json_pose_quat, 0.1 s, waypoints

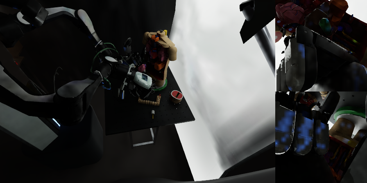R 467 -108 57, 23 47 -85, -91 42 -2, 39, tips 51 111 75, 54 48 80, 28 80 14, 41 79 -2, 54 79 -14. L 500 123 206, 54 21 81, 65 -72 -24, 82, tips 34 -129 76, 36 -21 81, 23 -73 15, 37 -72 0, 52 -72 -12. Camera 352 -564 630, 14 64 -76, 97 -23 -2
{"right": {"position": [0.467, -0.108, 0.057], "rotation": [0.235, -0.520, 0.809, 0.140], "gripper": 0.039, "thumb": [0.051, 0.111, 0.075], "index": [0.054, 0.048, 0.080], "middle": [0.028, 0.080, 0.014], "ring": [0.041, 0.079, -0.002], "little": [0.054, 0.079, -0.014]}, "left": {"position": [0.500, 0.123, 0.206], "rotation": [0.374, -0.305, 0.008, -0.876], "gripper": 0.082, "thumb": [0.034, -0.129, 0.076], "index": [0.036, -0.021, 0.081], "middle": [0.023, -0.073, 0.015], "ring": [0.037, -0.072, 0.000], "little": [0.052, -0.072, -0.012]}}

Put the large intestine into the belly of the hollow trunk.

{"right": {"position": [0.468, -0.097, 0.025], "rotation": [0.235, -0.520, 0.809, 0.139], "gripper": 0.037}, "left": {"position": [0.499, 0.123, 0.207], "rotation": [0.371, -0.308, 0.008, -0.876], "gripper": 0.087, "thumb": [0.035, -0.128, 0.076], "index": [0.036, -0.022, 0.081], "little": [0.053, -0.072, -0.012]}}
